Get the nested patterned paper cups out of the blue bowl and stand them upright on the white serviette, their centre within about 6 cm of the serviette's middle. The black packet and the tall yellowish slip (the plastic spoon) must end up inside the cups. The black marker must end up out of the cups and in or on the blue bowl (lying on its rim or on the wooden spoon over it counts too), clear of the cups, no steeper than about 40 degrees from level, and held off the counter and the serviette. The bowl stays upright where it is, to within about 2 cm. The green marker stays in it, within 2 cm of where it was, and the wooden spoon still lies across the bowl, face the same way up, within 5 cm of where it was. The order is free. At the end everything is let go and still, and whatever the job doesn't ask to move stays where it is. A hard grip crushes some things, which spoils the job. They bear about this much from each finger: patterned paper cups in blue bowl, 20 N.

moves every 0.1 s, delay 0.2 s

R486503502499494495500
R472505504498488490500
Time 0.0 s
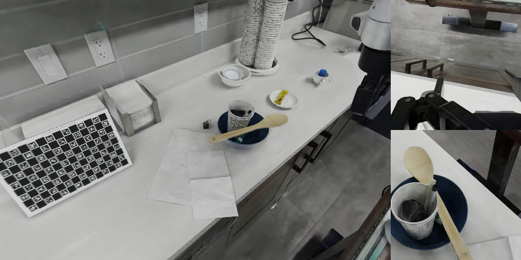C547 R602585346527596499432518429088e671503268

R471505504498488490500
R463505508497485488500
R459504511496483486500
R467501511497486488500
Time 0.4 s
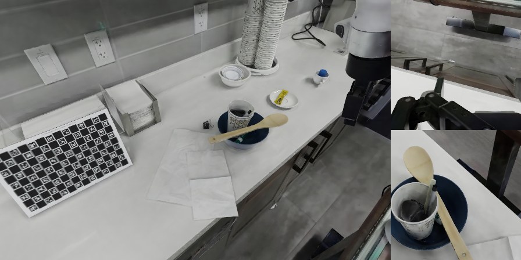C547 R595587345534594500441521422088e665500274

R464501510496485486500
R461501509496483484500
R469499508496486487500
R464500508496485485500
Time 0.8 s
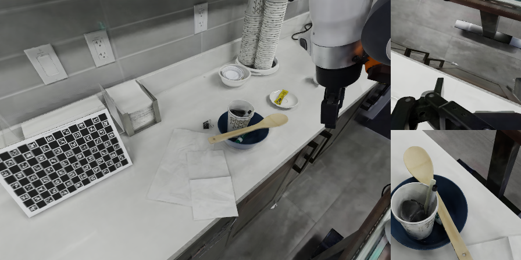C547 R585589347543590504456526414088e654497284

R461500509495483484500
R468498508496486487500
R463500508496485486500
R460500510496484484500
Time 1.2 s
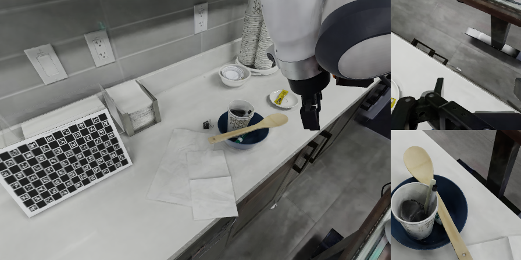C547 R575591348553584509473527408088e642497295

R467498509497487487500
R462500508496486486500
R459501509496484485500
R466499509496487487500
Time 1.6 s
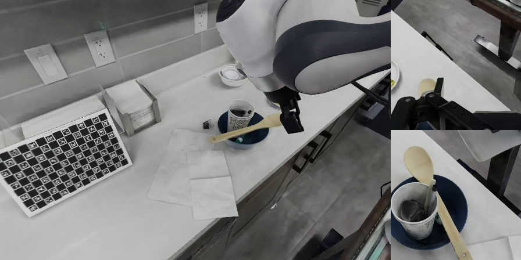C547 R566593350561578515489527404088e630501305

R461501508496486486500
R458501509496484485500
R465499508497487488500
R461501508497486487500
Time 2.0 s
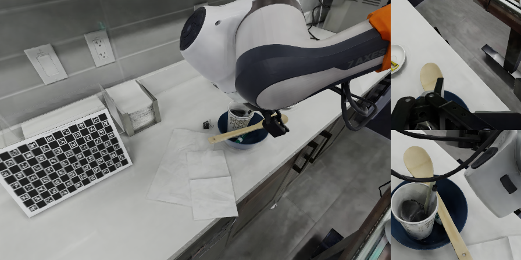C547 R556595352567570523507524403088e618507312

R458502509496485485500
R466499508497488487500
R463503509496487486500
R460506512496485485500
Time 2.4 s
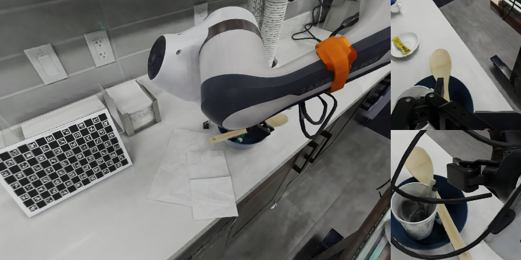C547 R546597354571563532525520405088e606515316

R468503511497489488500
R466508512497488487500
R464510516497487486500
R470506515497489488500
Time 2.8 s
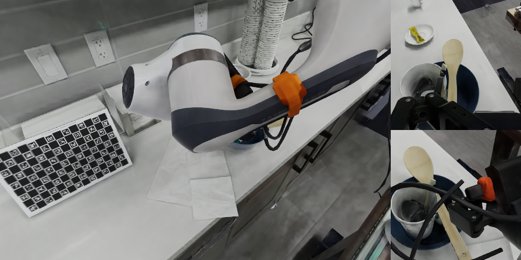C547 R536600356573555540540514409088e595525317

R471512518498489488500
R474514520498489488500
R476514521498489488500
R479513520498491489500
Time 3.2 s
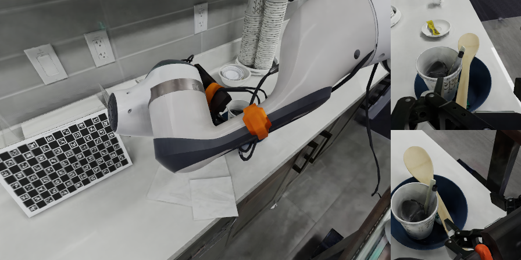C547 R528605362572549549553506416088e587535317

R482510517498493491500
R485506515499494492500
R488503512499495494500
R489501510500496495500
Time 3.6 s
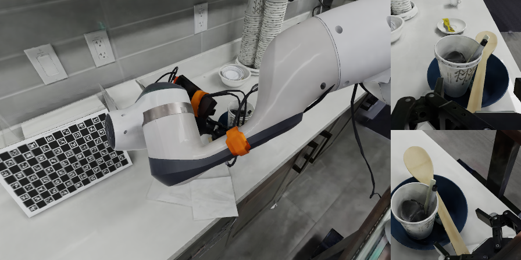C547 R523611367572543555561499421088e583542316

R490500509500496495500
R490500509500496496500
R491500509500496496500
R491501509500496496500
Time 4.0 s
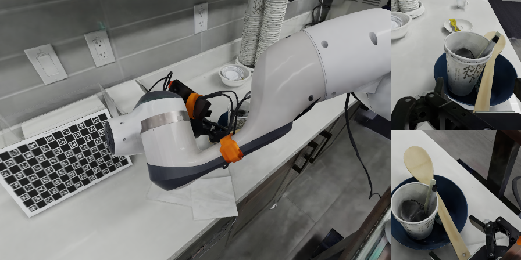C547 R521614369571541557564496423088e581546316

R492500508500497497500
R492498506
R493497505
R494495505
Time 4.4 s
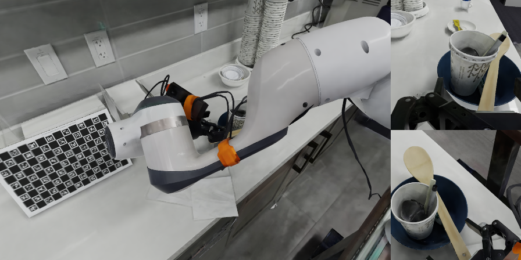C547 R521615370571539558565494425088e580548316

R494495504
R495495504
R496496503
R497498502
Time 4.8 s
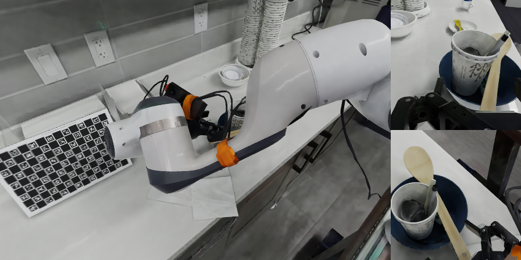C547 R520614371571539559566494425088e580549316

hold
hold
hold
hold
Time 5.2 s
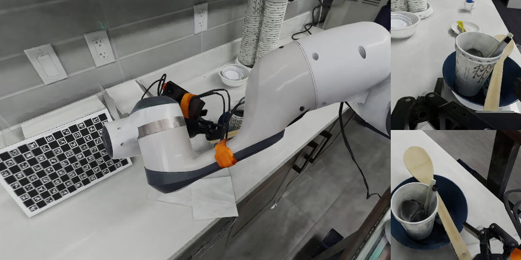C547 R519614371570539559566494426088e579549315

R502499500
R502499499
R502499499
R502499499
R502499499
R502499499
R502499499
hold
R513505506
R525511512
R526511512
R531514516
R533516517500499504500
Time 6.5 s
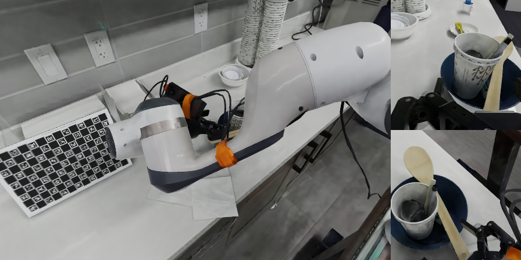C547 R523616373572536559565492425088e580548317

R527512511500499504500
R527512510499499504500
R525512509499499505500
R520510505499499505500
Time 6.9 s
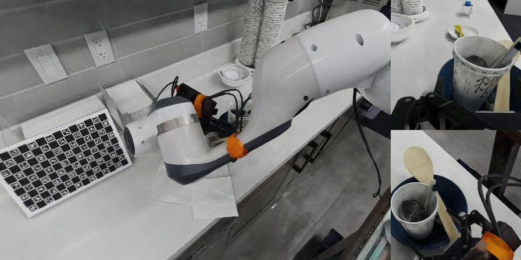C547 R530619379572535559566492425088e583544321

R520510506499500505500
R519510505499500505500
R518510506499500505500
R514509503499500505500
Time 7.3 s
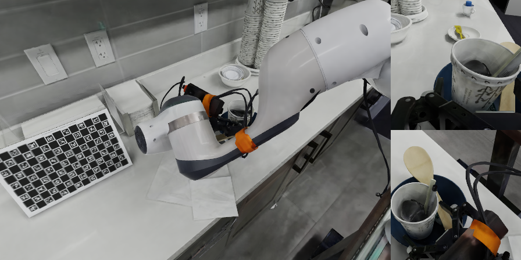C547 R534621382572535560566491425088e586541323

R513508503499500505500
R511507502499500505500
R511507503499500505500
R511507504499500505500
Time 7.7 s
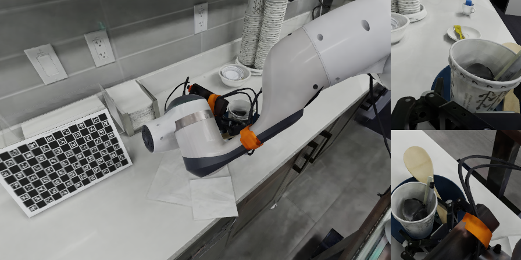C547 R537623384572535560566491425088e587539324

R512508504499500505500
R511508504500500505500
R509506502500500505500
R507505500500500505500
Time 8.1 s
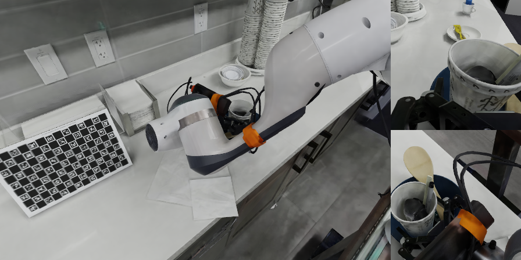C547 R539624385572536559566491425088e588538325

R505504499500500505500
R504503499500500505500
R504503499500500505500
R504504499500500505500
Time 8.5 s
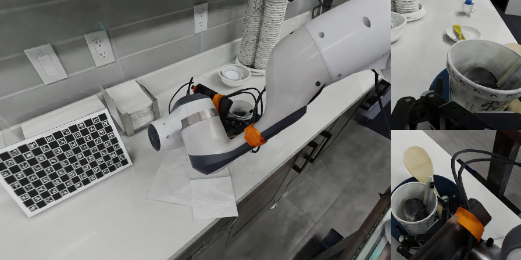C547 R540624386572535559566491425088e589538325

R505503499499500504500
R505502499
R503501499
R501501499
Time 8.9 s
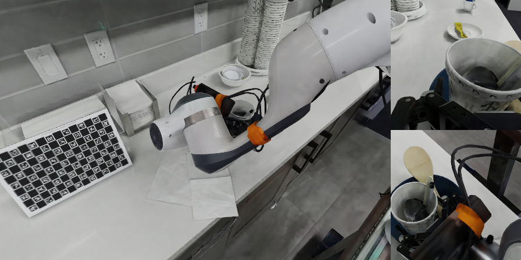C547 R541625386571538560566494425088e590536325

hold
R499501499
hold
hold
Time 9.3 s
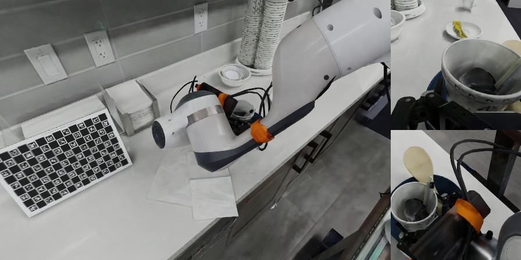C547 R541625385570539559566494425088e591535325

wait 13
R500501502500500500493
R501501503500500500493
R501493503500500500494
R501485503
R501466504
